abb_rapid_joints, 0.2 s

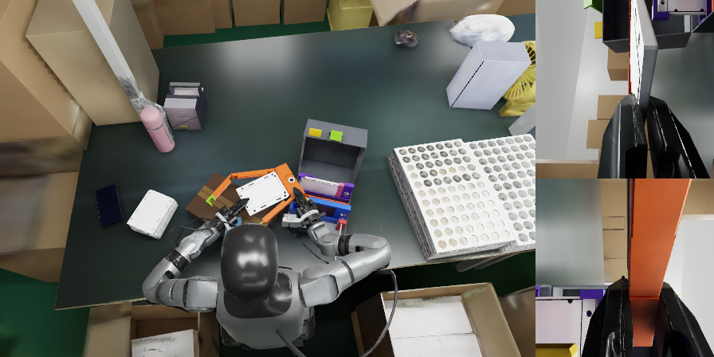R joints -50 -70 83 -31 -7 39 -44, 330 -119 168, 92 39 0, 0 -1 100, 14. L joints -21 59 -34 -18 41 -10 10, 302 40 169, 64 -77 1, 1 -1 -100, 6. Camera -131 -30 1120, 47 0 -88, -5 -100 -2
T_ROB_R: MoveAbsJ [-49.6,-70.5,83.3,-30.7,-6.5,38.6,-44.4], vmax, fine, tool0;
T_ROB_R: g_MoveTo 13.9;
T_ROB_L: MoveAbsJ [-21.1,58.6,-33.6,-18.1,41.3,-10.0,9.9], vmax, fine, tool0;
T_ROB_L: g_MoveTo 5.6;

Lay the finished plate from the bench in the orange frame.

T_ROB_R: MoveAbsJ [-49.6,-70.5,83.2,-31.0,-6.4,40.0,-44.3], vmax, fine, tool0;
T_ROB_R: g_MoveTo 0.0;
T_ROB_L: MoveAbsJ [-20.8,59.0,-33.7,-18.0,41.1,-10.3,9.6], vmax, fine, tool0;
T_ROB_L: g_MoveTo 0.0;
